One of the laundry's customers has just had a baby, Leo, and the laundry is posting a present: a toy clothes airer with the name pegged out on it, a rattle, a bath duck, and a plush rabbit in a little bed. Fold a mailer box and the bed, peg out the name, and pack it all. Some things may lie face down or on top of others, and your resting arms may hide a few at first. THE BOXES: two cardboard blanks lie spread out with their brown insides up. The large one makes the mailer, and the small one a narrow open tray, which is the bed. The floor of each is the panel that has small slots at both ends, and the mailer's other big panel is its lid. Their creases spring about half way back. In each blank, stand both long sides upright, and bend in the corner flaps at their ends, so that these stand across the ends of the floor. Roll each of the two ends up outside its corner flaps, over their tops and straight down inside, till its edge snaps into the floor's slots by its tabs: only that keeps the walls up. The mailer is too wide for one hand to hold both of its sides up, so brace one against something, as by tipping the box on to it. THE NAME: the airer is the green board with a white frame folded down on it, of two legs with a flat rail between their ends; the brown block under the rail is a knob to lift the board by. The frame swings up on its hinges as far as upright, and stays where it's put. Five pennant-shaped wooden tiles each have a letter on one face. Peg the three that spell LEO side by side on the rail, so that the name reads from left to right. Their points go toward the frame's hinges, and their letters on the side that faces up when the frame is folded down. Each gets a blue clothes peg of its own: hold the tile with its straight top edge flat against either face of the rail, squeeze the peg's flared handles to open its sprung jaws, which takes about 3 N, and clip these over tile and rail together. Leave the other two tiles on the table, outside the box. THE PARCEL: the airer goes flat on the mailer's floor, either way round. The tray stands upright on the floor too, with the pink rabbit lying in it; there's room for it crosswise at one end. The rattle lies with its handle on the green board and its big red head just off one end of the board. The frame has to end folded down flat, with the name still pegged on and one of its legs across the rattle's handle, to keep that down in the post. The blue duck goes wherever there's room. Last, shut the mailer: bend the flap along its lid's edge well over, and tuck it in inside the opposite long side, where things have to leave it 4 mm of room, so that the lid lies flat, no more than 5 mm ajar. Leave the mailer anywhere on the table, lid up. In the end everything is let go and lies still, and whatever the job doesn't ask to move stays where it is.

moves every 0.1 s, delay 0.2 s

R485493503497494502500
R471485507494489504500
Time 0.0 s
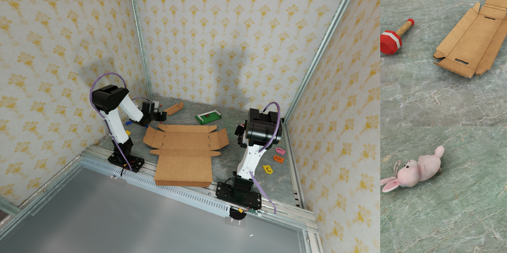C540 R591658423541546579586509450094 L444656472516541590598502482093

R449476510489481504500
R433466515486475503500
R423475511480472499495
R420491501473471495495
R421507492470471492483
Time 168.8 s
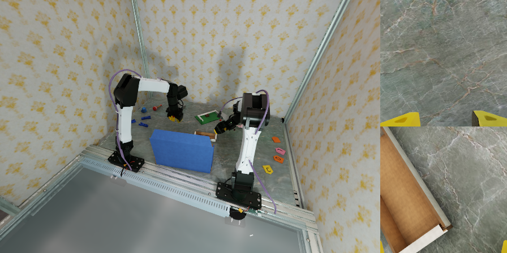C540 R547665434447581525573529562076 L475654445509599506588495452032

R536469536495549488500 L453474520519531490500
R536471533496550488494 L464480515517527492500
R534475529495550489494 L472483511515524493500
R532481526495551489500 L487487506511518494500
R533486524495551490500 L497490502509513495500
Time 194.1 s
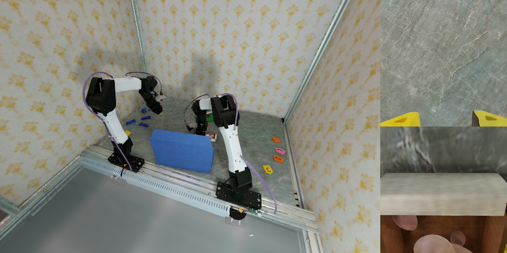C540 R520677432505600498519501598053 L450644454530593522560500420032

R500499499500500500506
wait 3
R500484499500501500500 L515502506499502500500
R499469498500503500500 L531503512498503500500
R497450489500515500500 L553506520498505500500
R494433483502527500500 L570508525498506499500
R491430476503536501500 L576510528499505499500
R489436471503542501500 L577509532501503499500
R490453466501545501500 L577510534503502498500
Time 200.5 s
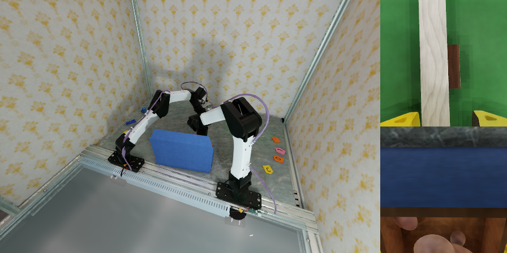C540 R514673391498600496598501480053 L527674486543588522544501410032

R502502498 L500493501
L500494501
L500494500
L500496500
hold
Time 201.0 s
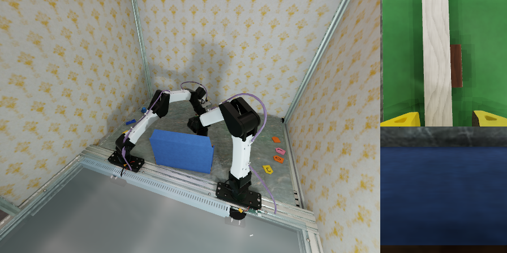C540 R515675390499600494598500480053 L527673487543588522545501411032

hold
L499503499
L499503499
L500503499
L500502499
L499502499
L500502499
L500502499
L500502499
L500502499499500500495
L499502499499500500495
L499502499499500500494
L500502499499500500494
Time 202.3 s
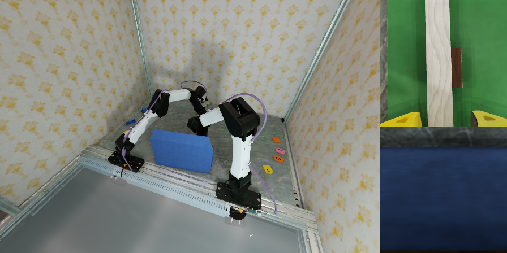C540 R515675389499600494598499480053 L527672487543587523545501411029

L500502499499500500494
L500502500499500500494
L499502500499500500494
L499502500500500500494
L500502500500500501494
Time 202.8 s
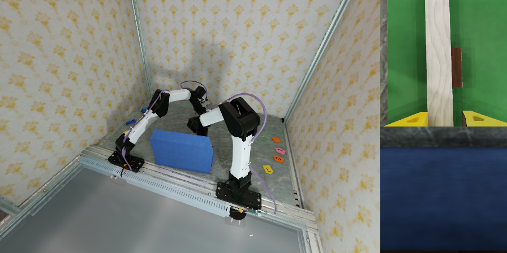C540 R515675389499600494598499480053 L527672487543587523545501411018

L500502499500500501494
L501501499500500500495
L501502498500500500495
L501501498500500500495
L501501499500501500507
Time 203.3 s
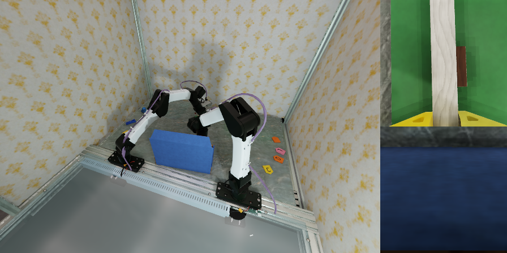C540 R515675389499600494598499480053 L526672487543587523545501411014

L501501499
L501501499
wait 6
L500495500
L500488500
L497484494500497500500
L494481489500495500500
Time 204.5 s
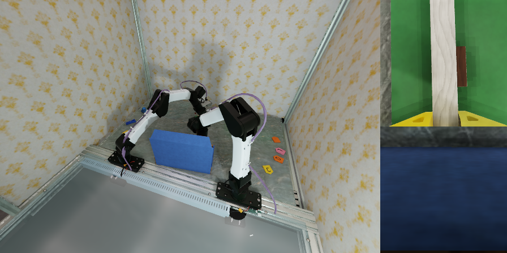C540 R515675389499600494598499480053 L526672487543587523545501411014

L489483483501491499500
L488482480501489498500
L491483479503486497500
L494483480504485496500
L493483480505483495500
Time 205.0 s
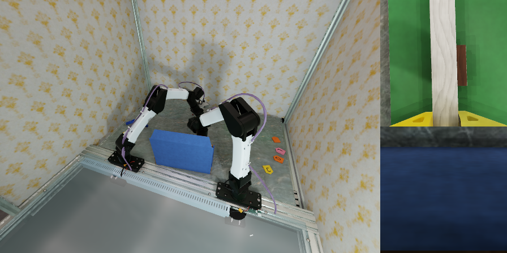C540 R515675389499600494598499480053 L520672480538590522550500413014

L491484479505482495500
L491485480505481495500
L491485481506480495500
L491486482506480495500
L491486482506480495500
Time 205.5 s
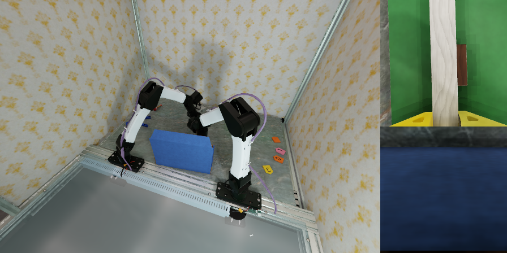C540 R515675389499600494598499480053 L513672467533590528564501423014

L496486491505485495500
L496487493505486495500
L496488494505487495500
L495488494505488495500
L497489494504489496500
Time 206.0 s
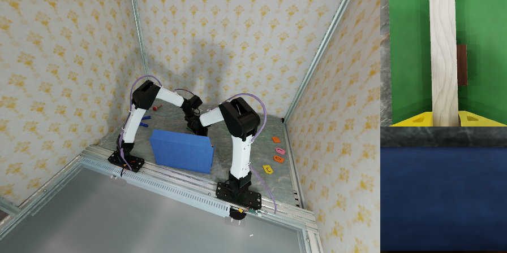C540 R515675389499600494598499480053 L509672459528590534575502434014

L498489495504490496500
L498489496504490496500
L499490498504492497500
L501492501504494497500
L502495503504495497500
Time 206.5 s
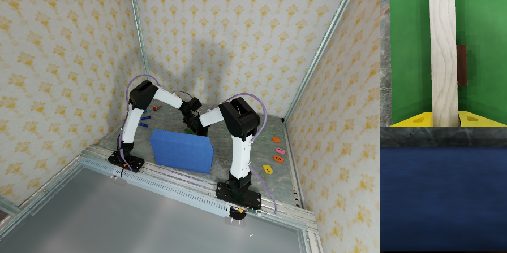C540 R515675389499600494598499480053 L507672455525589537581502441014

L502498503504496497500
L502501503503496497500
L502500503503496497500
L502500503503497498500
L501500503502497498500
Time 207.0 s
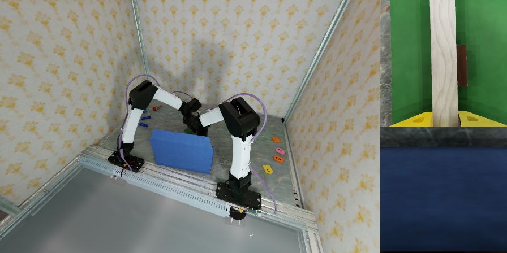C540 R515675389499600494598499480053 L507672454525589539582502442014

L501500502502497498500
L501500502502497498500
L501500502502497498500
L501500502502497499500
hold
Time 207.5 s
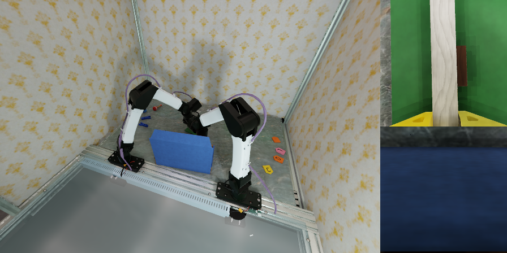C540 R515675389499600494598499480053 L507672455526588540582502443014

hold
hold
hold
hold
R500500500500500500514 L500501500500500500520
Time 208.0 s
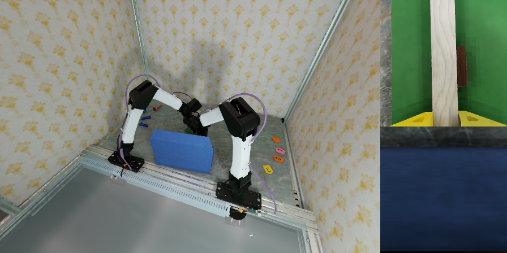C540 R515675389499600494598499480053 L507672455526587542583502445014

R500500500500500500511 L500500500500501500520
R500500501500500500506 L500500500500501500512
hold
hold
hold
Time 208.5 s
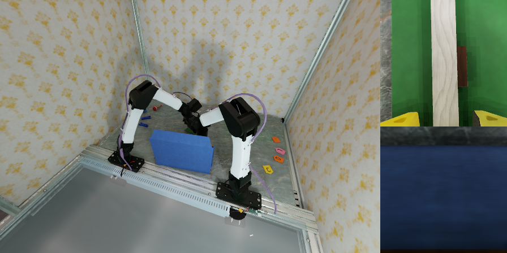C540 R515675389500600494598499480064 L507672455526587542584502445033

R499488501 L500485500
R499477501 L500470500
R498465502 L490460504496497499500
R496456505502500502500 L483449508493494497500
R497451505504500503500 L463447513485485492500
R498449503503500503500 L441454517477477490500
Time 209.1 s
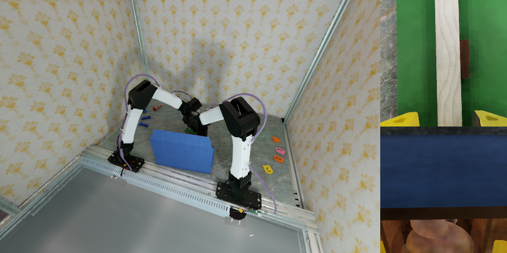C540 R516672388502600491598496480064 L506669455524588540584502446033

R499450511505502502500 L424467514473469490500
R499452521507504501500 L421477506471466491500
R500458544512509498500 L425488496474463494500
R502464564515514495500 L426498490475461497500
R507475579517518494500 L426508486477459500500
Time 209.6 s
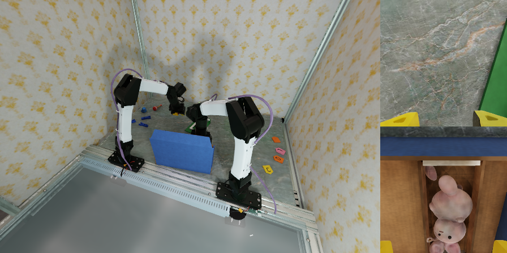C540 R514658391500600493598499480064 L484656465521592532596487475033

R510485584517520493500 L424513486478458502500
R508490584518520494495 L425511487480456502500
R503490587521520494495 L427507488481456501500
R495499580522517493492 L429504487483455499500
R490508574522514491492 L429504486484455498500
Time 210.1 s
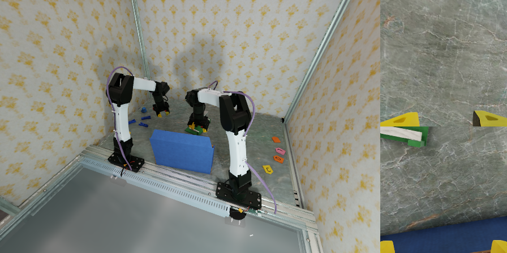C540 R513650422506599512592499460061 L451659467507598518593487535033

R488513561520511491492 L435506484485457498500
R487512553519509491492 L442505483486460498500
R489502538516506495492 L455506483488467498500
R492492528514504498492 L464507481488473499500
R497487522512504500492 L480507481489483499500
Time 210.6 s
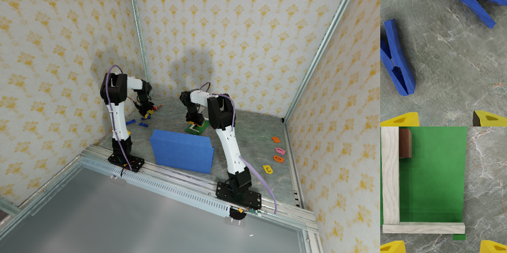C540 R510658442521595524585494448046 L424661469500600510560492580033

R498486520511503501493 L491506481489490498500
R497487519510503501500 L497506482490495498500
R497488517509502502500 L498506482490496499500
R497490515508502502500 L498506483490497498500
R498495510505501501500 L498506483490497498500
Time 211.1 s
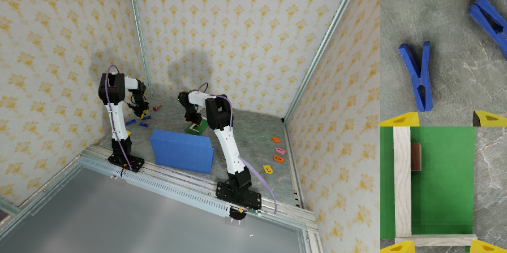C540 R509658445523593529584496446036 L417662469500600508546493589033

R499497506503501501500 L498506485491498499500
R499498504 L500504488494499499500
L501501493497500499500
L501499497
L501499498
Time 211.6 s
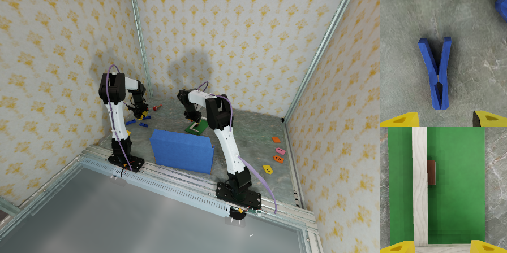C540 R509656448523591534583500445036 L416663465500600501544499590033

hold
R500502499
hold
R500501499
R501502499
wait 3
R500501499
R500501499
R498512506 L500511501501499500515
R496521513 L500522500501498500515
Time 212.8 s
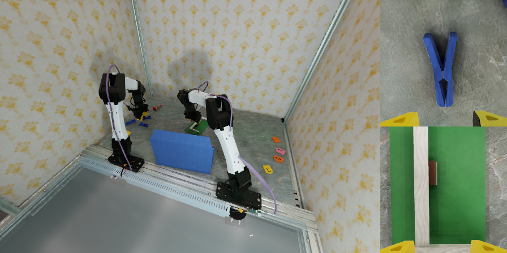C540 R508656448522591534583500445036 L417663464501600499544501590033

R496520513 L500520501501498500508
R496518514 L500521506502498500500
R497512515 L500522509503498500500
R496510518503499501500 L500526507502498500500
R497508514 L500523506
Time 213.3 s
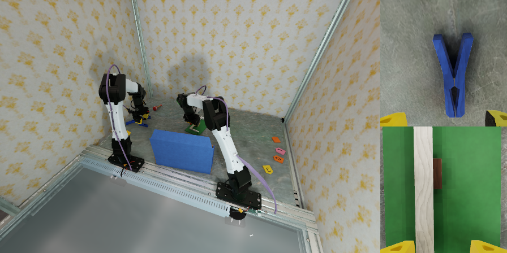C540 R507663450524592531583497445036 L416668462501600498543502590048

R499504509 L500516508
R500499506 L500510509503498500500
R500500506 L500511507
R501503505 L500513505
R501507504 L500513505
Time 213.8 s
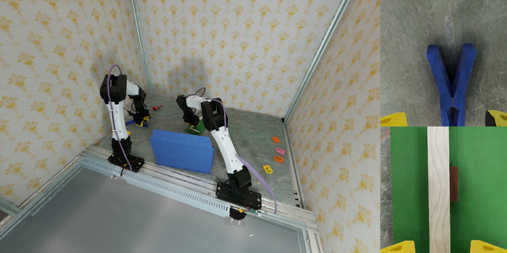C540 R506667453523592533583499444036 L417673462501600499542501591048

R502507502 L500511505
R503511500 L500511505
R504514498498498498500 L500512504
R505517497497498498500 L500513504
R505517497497498498500 L500513503
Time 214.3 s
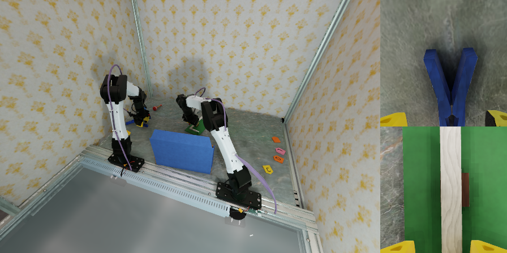C540 R505667455522591536583502444036 L417675462501600500542500591048

R505514497498499498500 L500511504
R505511498 L500510504
R504508498 L500509504
R505507498 L500508504
R505507497 L500508503
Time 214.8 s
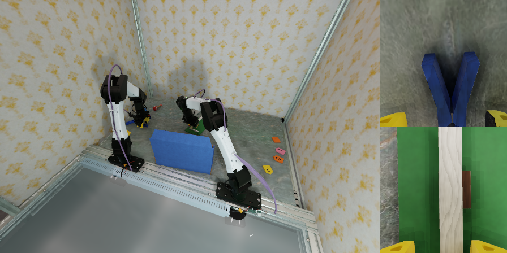C540 R505670455522591535583501444036 L417676462501600500542500591048

R505507497 L500508503
R505506498 L500507503
R503503499 L500504502
R502501500 L500501502
L500501502
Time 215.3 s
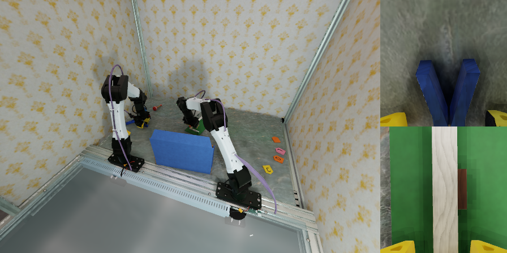C540 R506671455523591534583500445036 L417678463501600500541500591048

L500501502
L500501502
L500501502
L500501502
L500501502
L500501502
L500501502
L500501502
R500500500500500500495 L500501502500500500495
R500500500499500500495 L500501502500500500495
R500500500499500500494 L500501501500500500494
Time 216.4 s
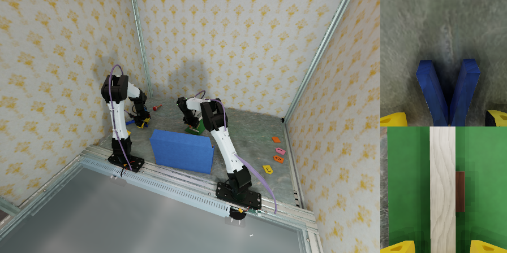C540 R506672455523591534584499445034 L417678463501600500541500591048

R500500500500500500494 L500501501500500500494
R499498500500500501494 L500501501500500500494
R499497500500500501494 L500501501500500500494
R500497500500500501494 L500501501500500500494
R499497500500500501494 L500501501500500500494
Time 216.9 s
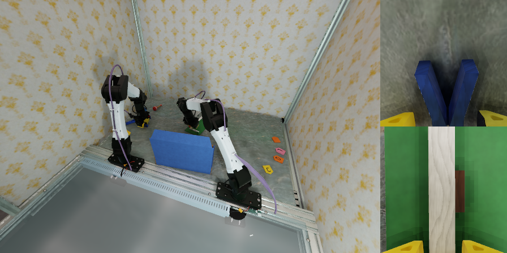C540 R506672455523591534584499445024 L417678463501600500541500591037

R499497500500500501494 L500501501500500500494
R499497501500500501494 L500501501500500500494
R499497501500500501494 L500501501500500500494
R499497501501500501495 L500501501500500500494
R498497501501499501495 L500501500500500500494
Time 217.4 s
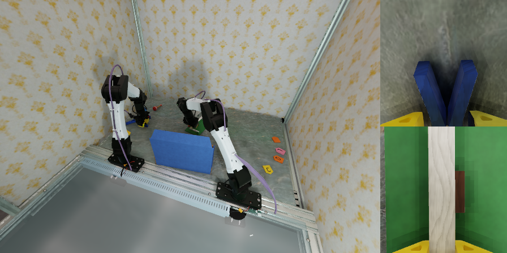C540 R506672455523591534584499445014 L417678463501600500541500591026

R499497501501499501495 L500501500500500500494
R499498501500500501507 L500501500500500500494
R499498500 L500501500500500500494
R499498500 L500501500500500500494
R499498501 L500501500500500500494
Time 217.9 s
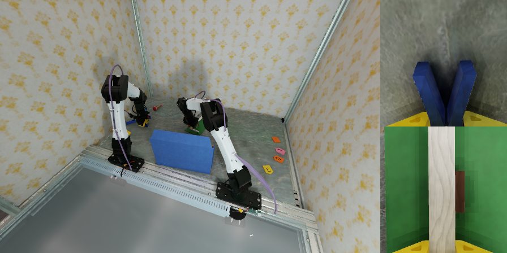C540 R506672455523591534584499445014 L417678463501600500541500591016

R499498501 L500501500500500500495
R499498501 L500501500500500500495
R499498501 L500501500500500500507
R499498501
R499498501
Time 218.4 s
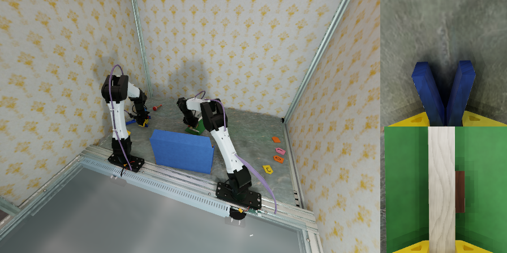C540 R506672455523591534584499445014 L417678463501600500541500591016

R498498501
R498498500
R498498500
hold
hold
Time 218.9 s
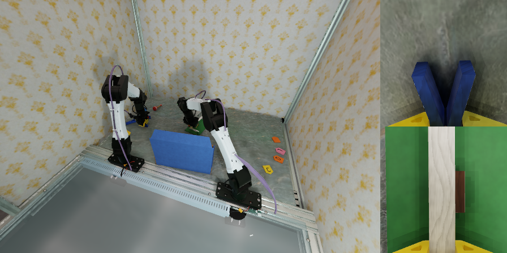C540 R506672455522591534583500445014 L417678463501600500541500591016

R500481499505500506500
R501463499509500513500
R502448498513500519500
R500434503517500523500
R496436509520499525500
R493445509521497526500
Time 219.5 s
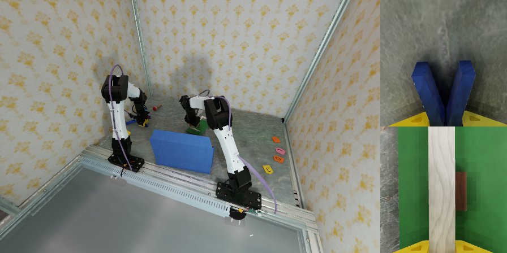C540 R507668452516593534583506445014 L417678463501600500541500591016

R490463506519495526500
R488473506519493526500
R486476509518492523500
R485475510518492521500
R485473511517492519500
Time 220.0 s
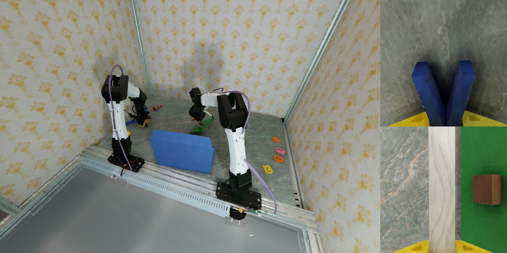C540 R509653451488586550576541449014 L417678463501600500541500591016

R486472509517492518500
R488470509517492517500
R489469508517492517500
R489469508517491517500
R489468507517491518500
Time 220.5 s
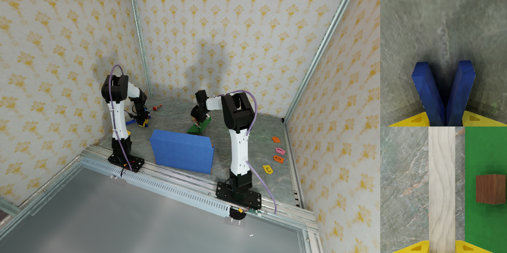C540 R507652451470577556570558457014 L417678463501600500541500591016

R489469506517491518500
R489470506517491518500
R488470505516491518500
R489469505516491519500
R490471504516492519500
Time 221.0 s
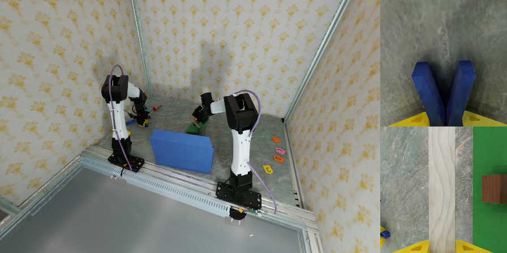C540 R507651451454567558562571466014 L417678463501600500541500591016

R490473504515492520500
R491474503515492520500
R491476503515492520500
R492483502515491523500
R494489501515490527500
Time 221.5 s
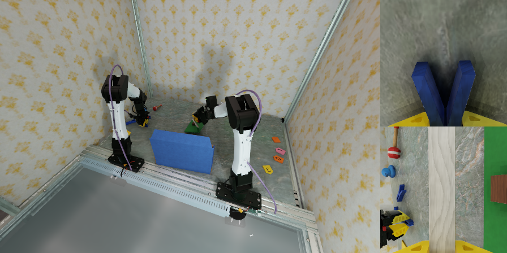C540 R506649452440554560550583475014 L417678463501600500541500591016

R496498501514490530500
R498503498514491531500
R498501495513492529500
R498496492512493525500
R499493490510494522500
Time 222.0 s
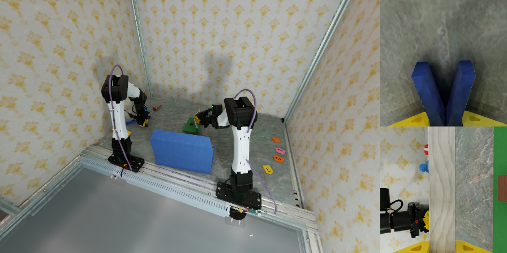C540 R508652454426528561525596487014 L417678463501600500541500591016

R500495488508495518500
R499496488506496513500
R498496488504496509500
R497499488503496506500
R497503488503497504500
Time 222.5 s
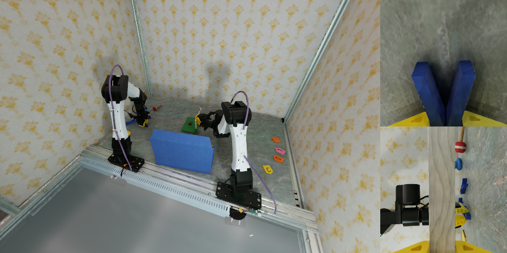C540 R509652455421507561505600495014 L417678463501600500541500591016

R498506489503497503500
R498508489503497502500
R498508489502497502500
R498507490501498502500
R498506490501498502500
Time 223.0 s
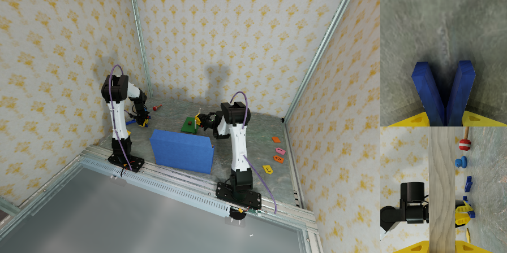C540 R509652455420504560502600496014 L417678463501600500541500591016

R498506490
R498506490
R499506490
R499506491
R498505493
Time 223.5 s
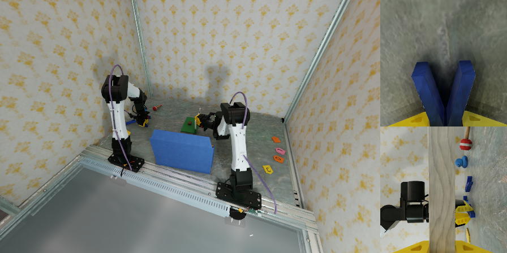C540 R509653454420503560502600498014 L417678463501600500541500591016

R499504495
R499503497
R499503498
R499503499
R499504499
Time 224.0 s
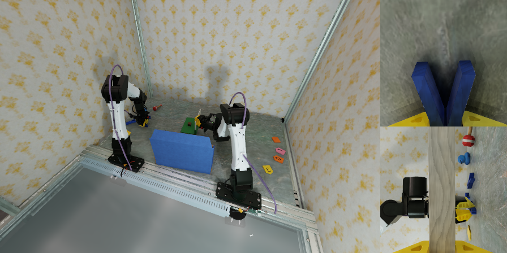C540 R508653452420501559501600500014 L417678463501600500541500591016

R500503499
R500503499
R500503499
R499503499
R500503500
R500503500
R500503500
R500503500498499500525 L507488500499503500500
R500503500498500500525 L514474499498505500500
R501500501500500499514 L536463496496513500500
R501495503504501499500 L557454493494519500500
R508493498505501499500 L570451484493524500500
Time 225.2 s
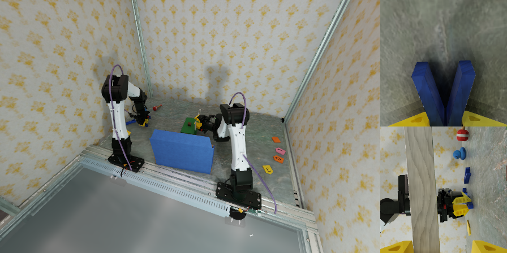C540 R508656451418503558500600494038 L418676464501600499542500591016

R515492493505501499500 L570452475492524500500
R522492488505501499500 L565454467491523500500
R525492485505501499500 L561454464492523500500
R532489485506500494500 L561454464494523499500
R536486485508498489500 L561453465496523498500
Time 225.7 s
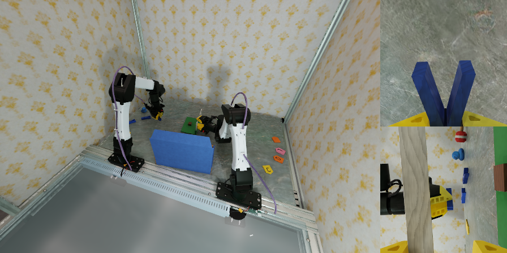C540 R512656449419503559499600494039 L447661463501600498569501573016

R550480488513496478500 L561453466498523496500
R563473492518494470500 L560454467499523495500
R572476492521493464505 L561455468501523494500
R573483491520490462505 L562457469502523493500
R569498485515488462506 L563461468503522493500
